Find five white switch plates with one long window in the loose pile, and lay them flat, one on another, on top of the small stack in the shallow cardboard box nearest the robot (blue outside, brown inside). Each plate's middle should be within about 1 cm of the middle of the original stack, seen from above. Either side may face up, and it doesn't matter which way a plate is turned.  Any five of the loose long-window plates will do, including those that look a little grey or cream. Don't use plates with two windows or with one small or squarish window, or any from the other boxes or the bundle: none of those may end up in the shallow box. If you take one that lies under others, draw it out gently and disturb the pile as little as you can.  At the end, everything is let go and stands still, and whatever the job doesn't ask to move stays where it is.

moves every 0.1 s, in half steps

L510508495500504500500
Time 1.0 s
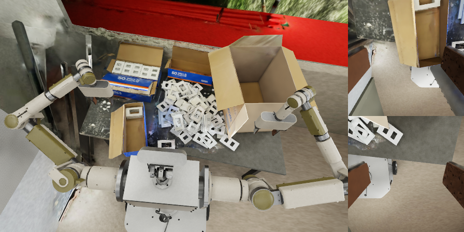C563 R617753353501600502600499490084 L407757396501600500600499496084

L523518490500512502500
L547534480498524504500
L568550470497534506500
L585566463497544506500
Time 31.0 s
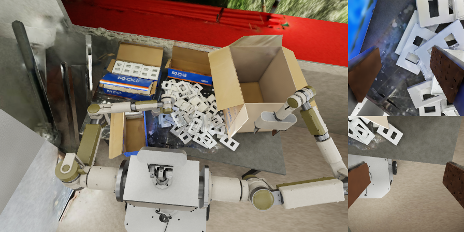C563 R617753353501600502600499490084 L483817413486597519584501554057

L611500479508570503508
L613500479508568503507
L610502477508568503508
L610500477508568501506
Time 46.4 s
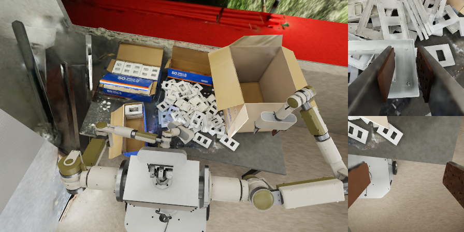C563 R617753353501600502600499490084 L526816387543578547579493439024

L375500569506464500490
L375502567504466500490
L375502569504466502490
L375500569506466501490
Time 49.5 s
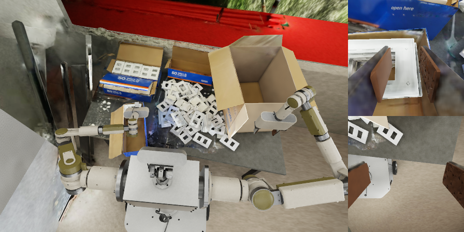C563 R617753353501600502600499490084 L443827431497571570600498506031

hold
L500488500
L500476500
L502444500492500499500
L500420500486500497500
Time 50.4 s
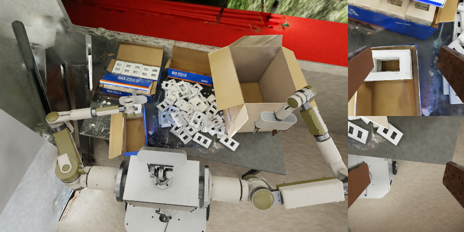C563 R617753353501600502600499490084 L444805429499587550600497507079

L500480500496500498509
L500492502
hold
hold
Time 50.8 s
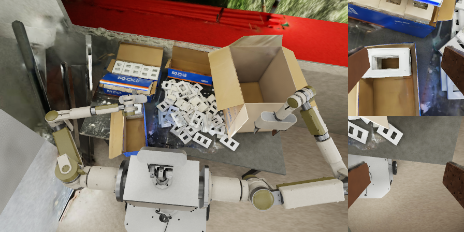C563 R617753353501600502600499490084 L444803429499587549600497507084

hold
hold
hold
hold
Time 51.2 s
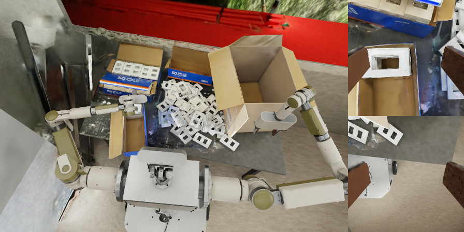C563 R617753353501600502600499490084 L444803429499587549600497507084

hold
hold
hold
hold
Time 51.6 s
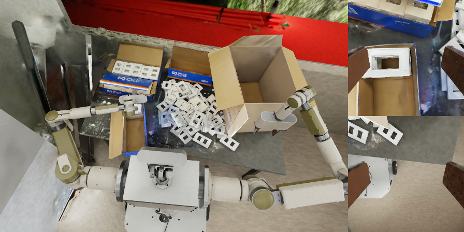C563 R617753353501600502600499490084 L444803429499587549600497507084

hold
hold
hold
hold
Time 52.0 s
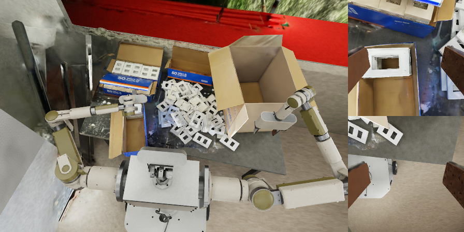C563 R617753353501600502600499490084 L444803429499587549600497507084

done
